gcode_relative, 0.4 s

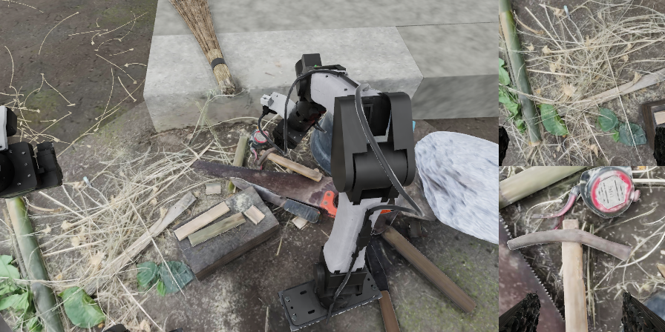R 379 -254 132, 27 20 -94, 60 -80 0, 55. L 267 254 356, 45 1 -90, 1 -100 0, 94. Camera -100 7 795, 53 -18 -83, -32 -95 0

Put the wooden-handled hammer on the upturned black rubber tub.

T1 G91 G1 X-0.1 Y0.0 Z-17.3 A0.1 B-0.1 C0.0 S54.1
